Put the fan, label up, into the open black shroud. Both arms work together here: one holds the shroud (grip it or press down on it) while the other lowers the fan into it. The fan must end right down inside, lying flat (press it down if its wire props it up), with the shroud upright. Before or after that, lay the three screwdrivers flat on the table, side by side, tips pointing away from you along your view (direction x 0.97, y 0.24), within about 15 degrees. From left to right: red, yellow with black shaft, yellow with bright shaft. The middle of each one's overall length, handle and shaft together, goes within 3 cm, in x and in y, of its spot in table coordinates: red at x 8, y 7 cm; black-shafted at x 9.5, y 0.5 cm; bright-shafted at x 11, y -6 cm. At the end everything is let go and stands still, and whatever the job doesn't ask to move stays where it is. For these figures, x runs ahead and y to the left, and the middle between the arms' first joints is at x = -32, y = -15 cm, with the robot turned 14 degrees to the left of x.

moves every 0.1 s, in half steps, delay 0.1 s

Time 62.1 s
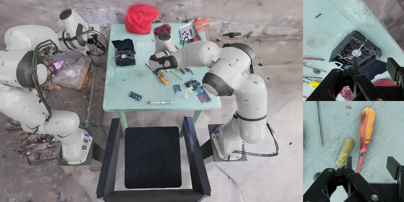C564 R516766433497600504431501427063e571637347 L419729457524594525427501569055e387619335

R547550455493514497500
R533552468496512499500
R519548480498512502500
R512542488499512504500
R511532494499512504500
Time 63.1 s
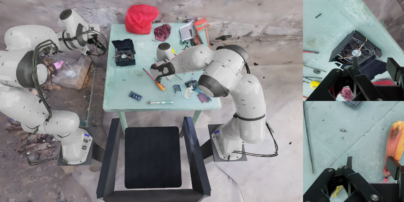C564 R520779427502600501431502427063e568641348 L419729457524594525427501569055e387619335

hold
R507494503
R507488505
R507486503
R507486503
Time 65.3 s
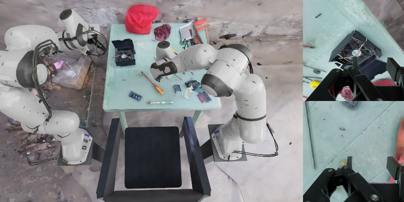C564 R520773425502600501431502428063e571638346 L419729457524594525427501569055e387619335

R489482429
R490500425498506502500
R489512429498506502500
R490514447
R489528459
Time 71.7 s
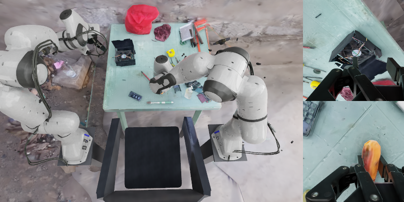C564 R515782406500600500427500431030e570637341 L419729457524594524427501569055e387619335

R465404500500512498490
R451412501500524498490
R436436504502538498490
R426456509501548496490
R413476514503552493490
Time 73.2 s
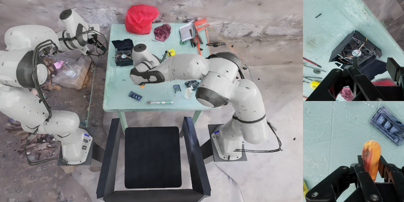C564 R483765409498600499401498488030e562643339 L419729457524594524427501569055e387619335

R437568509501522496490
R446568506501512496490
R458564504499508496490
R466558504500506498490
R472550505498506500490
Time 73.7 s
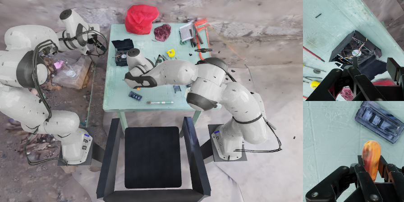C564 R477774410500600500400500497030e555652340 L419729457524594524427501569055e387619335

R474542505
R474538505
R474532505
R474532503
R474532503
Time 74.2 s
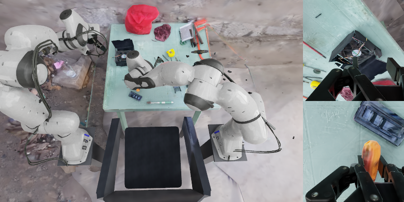C564 R477779410501600499400501498030e553655341 L419729457524594524427501569055e387619335

R474534503
R474530503
R476526504
R476522504
R476518504
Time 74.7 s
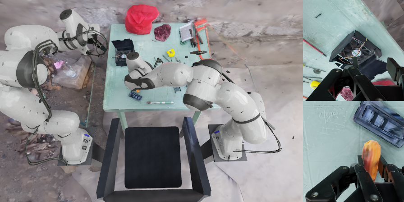C564 R477781410501600499400501498030e552657341 L419729457524594524427501569055e387619335

R476518502
R476518502
R480516504
R486512502
R492506503
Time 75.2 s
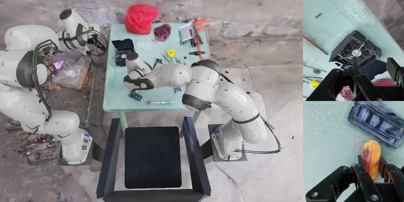C564 R474783410500600499400500499030e551658342 L419729457524594524427501569055e387619335

R496502501
hold
hold
hold
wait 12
R504500497500500498524
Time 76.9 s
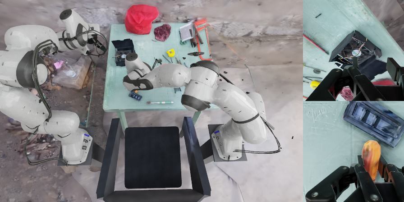C564 R473784411500600500400500500030e551660342 L419729457524594524427501569055e387619335

R504500497500500498524
R504500497500500498524
R502498502500500500515
R501496504500500500506
R501494504
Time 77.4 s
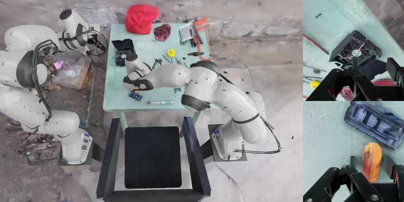C564 R474784410500600499400500500054e551660342 L419729457524594524427501569055e387619335

R501494504
R501494504
R500494502
R500494502
R498494502
R498494500
R500480500
R500466500
R516450509500494498494
R532438519502488498494
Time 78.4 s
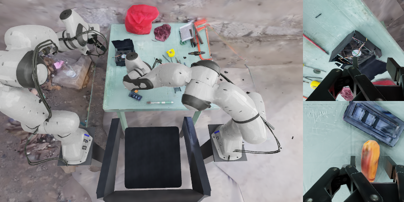C564 R473782411499600499400499501052e552658343 L419729457524594524427501569055e387619335

R557442532502480498500
R576450539500474498500
R587460541500472498500
R593468542500474498500
R595472542500474498500
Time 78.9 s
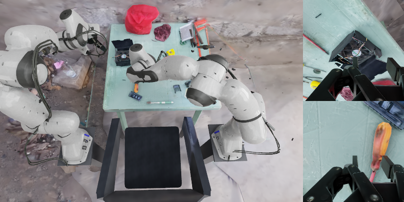C564 R481772419499600500400499491047e557652344 L419729457524594524427501569055e387619335

R593476540500474498500
R568484526500478500500
R568486526500478500500
R568486530502476500500
R578484539502472500500
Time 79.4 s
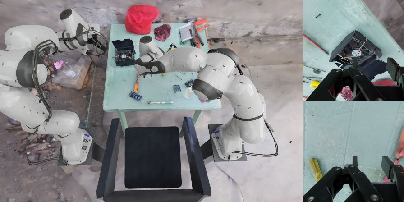C564 R495768427500600499402500481047e563646348 L419729457524594524427501569055e387619335

R563488531502478502500
R565486535502476502500
R568486537502474502500
R575484543504470501500
R559488532504478501500
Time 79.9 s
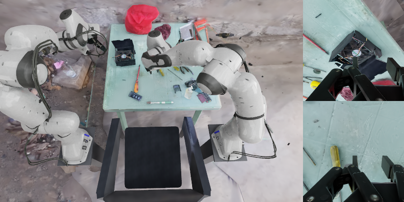C564 R507765435501600498405500469047e568642351 L419729457524594524427501569055e387619335

R561486534504476501500
R563486535504474501500
R573484542504472501500
R557490532504478501500
R561488536502478502500
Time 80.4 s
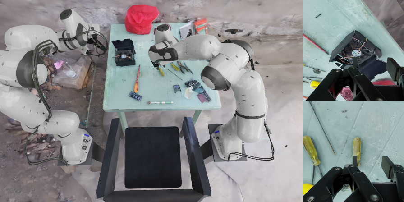C564 R519762442501600498409500458047e573640354 L419729457524594524427501569055e387619335

R564488537502476502500
R573486544502474502500
R557490532502480502500
R559490532502480502500
R558492530502478500500
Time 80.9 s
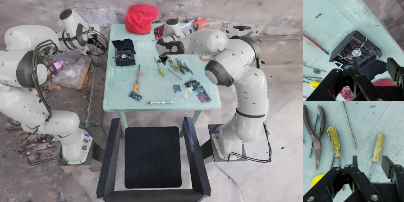C564 R531759451500600499414499450047e578638357 L419729457524594524427501569055e387619335

R558494530502478500500
R556498528502476500500
R547502524502476500500
R538506518500476500500
R524506508500480500500
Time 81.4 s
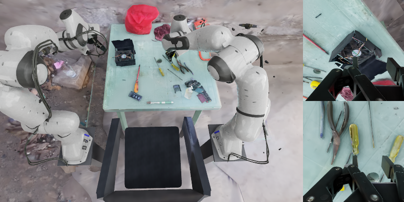C564 R541758457500600499419500441047e581637360 L419729457524594524427501569055e387619335

R515512503500484500500
R508518501502488500500
R506522501502488500500
R506522501502490500500
R505526505502492500500
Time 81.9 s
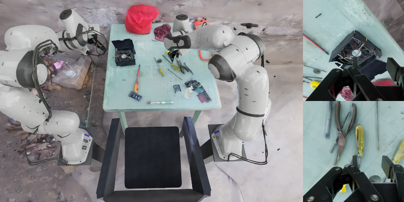C564 R544759458500600498422499437047e582637361 L419729457524594524427501569055e387619335

R503528506504492499500
R499530508504492499500
R497528509504492499500
R497524509504494501500
R498520511506494501500
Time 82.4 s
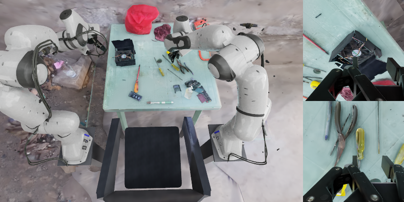C564 R544761457500600497423499436047e582638362 L419729457524594524427501569055e387619335

R498516511506494501500
R498516511504494501500
R497514509504494501500
R499514506504496501500
R499510504
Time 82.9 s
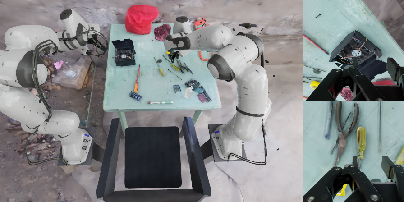C564 R544763458500600499424499435047e582638362 L419729457524594524427501569055e387619335

R498506502
hold
hold
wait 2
R506512497500500500491
R511526496500502500491
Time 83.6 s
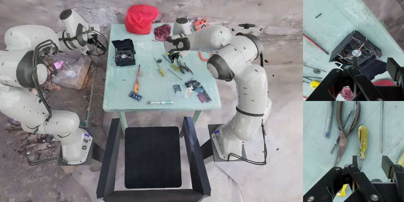C564 R544764459500600500424500435046e581639363 L419729457524594524427501569055e387619335

R513552496500502500494
R511568496
R508574497
R502556498
R498546500
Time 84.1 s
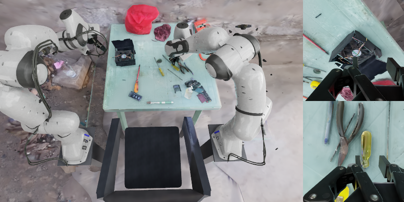C564 R547773458501600500424500435038e580641365 L419729457524594524427501569055e387619335

R496536501
R496530501
R496528503
R496526503
R496522503
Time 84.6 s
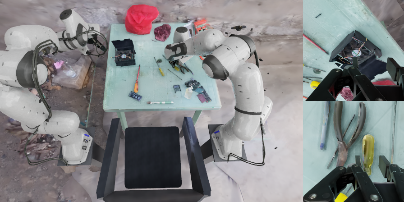C564 R547779458501600500424501435038e579644367 L419729457524594524427501569055e387619335

R494520503
R494520503
R495522505
R495518505
R495512505
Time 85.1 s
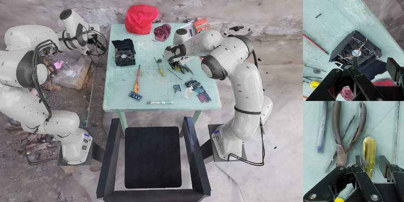C564 R547782457501600500424501435038e578646369 L419729457524594524427501569055e387619335

R493506505
R493502505
R493502507
R493502507
R493502507
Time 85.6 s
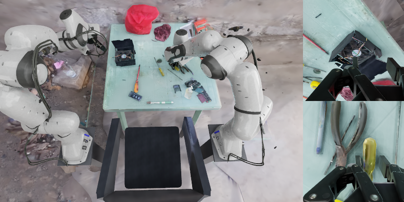C564 R547783457500600500424500435038e578646369 L419729457524594524427501569055e387619335

R495502505
R496502503
R500502502
hold
hold
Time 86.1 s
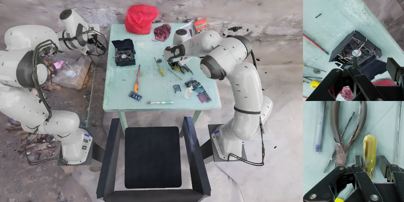C564 R546784458500600500424500435038e577647369 L419729457524594524427501569055e387619335

hold
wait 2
R499498496498500500462
R499498496498500500462
R499498496498500500466
R499498496498500500475
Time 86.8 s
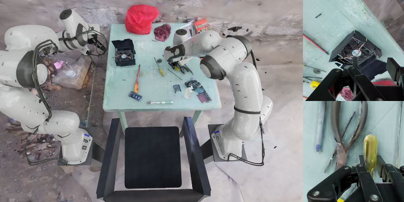C564 R546784458500600500424500435023e577647369 L419729457524594524427501569055e387619335

R500498498498500500480
R500500498498500500480
R500500498500500500480
hold
hold
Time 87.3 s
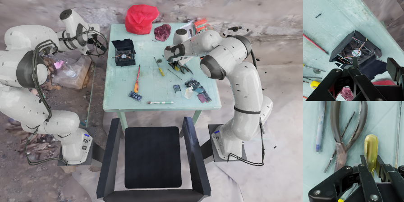C564 R546784458500600500424499435021e577647369 L419729457524594524427501569055e387619335

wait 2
R502484498
R502468498
R490450490500504498490
R480434481500508498490
R459434465500518498490
R444442451501526496490
R443454445503528493490
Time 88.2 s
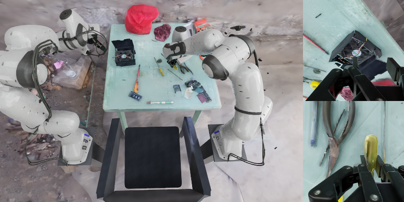C564 R541777456497600498422497438021e578644367 L419729457524594524427501569055e387619335

R442470439503528493490
R446480435503528493490
R447486434503528493490
R469488453503520493490
R467488453503522493490
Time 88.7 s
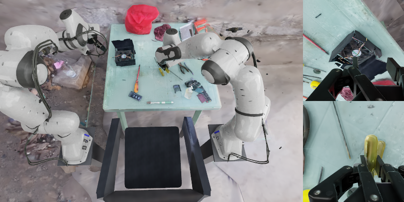C564 R526774446497600498414496450021e575642361 L419729457524594524427501569055e387619335

R463486452503524493490
R454486445503530493490
R466486455503522493490
R461488454503524493490
R459488453503526493490
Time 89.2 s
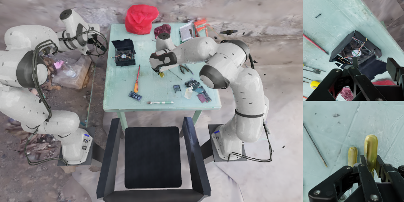C564 R516773437497600498408497461021e572642356 L419729457524594524427501569055e387619335

R448488448503530493490
R462488460503522493490
R456488461505522493490
R450490462505522493490
R441492456505524493490
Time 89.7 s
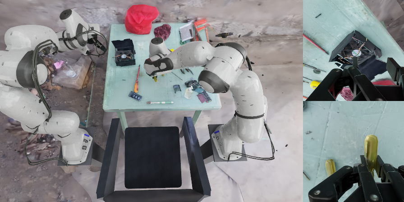C564 R506773428497600498404497473021e569642352 L419729457524594524427501569055e387619335

R456494469505520493490
R452504468505522493490
R450512470505524493490
R450516472505524493490
R453524474505526493490
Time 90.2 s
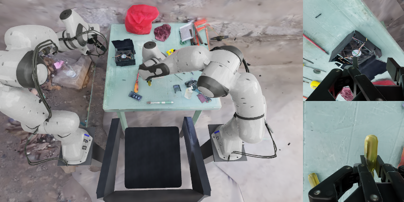C564 R495773419497600498401497484021e566643348 L419729457524594524427501569055e387619335

R457528477503524493490
R469528485503522493490
R479530496503516495490
R486530501503512495490
R491528504504508497490
